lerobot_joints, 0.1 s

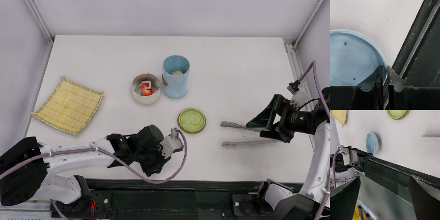R joints -25 61 65 -82 -50 -7, 177 -249 240, 46 63 -63, -1 -70 -71, 71. L joints -61 75 35 -16 12 -2, 110 40 50, 10 -58 -81, -90 -41 18, 4. Camera -175 13 945, 50 2 -87, 2 -100 0
{"right_j1.pos": -25.4, "right_j2.pos": 60.5, "right_j3.pos": 64.5, "right_j4.pos": -81.5, "right_j5.pos": -49.8, "right_j6.pos": -7.4, "right_grip.pos": 82, "left_j1.pos": -60.9, "left_j2.pos": 74.7, "left_j3.pos": 35.3, "left_j4.pos": -16.1, "left_j5.pos": 11.9, "left_j6.pos": -1.7, "left_grip.pos": 4}

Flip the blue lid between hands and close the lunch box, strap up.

{"right_j1.pos": -25.4, "right_j2.pos": 60.5, "right_j3.pos": 64.5, "right_j4.pos": -81.5, "right_j5.pos": -49.8, "right_j6.pos": -7.4, "right_grip.pos": 82, "left_j1.pos": -57.4, "left_j2.pos": 70.3, "left_j3.pos": 43.1, "left_j4.pos": -27.6, "left_j5.pos": 16.3, "left_j6.pos": -1.8, "left_grip.pos": 0}
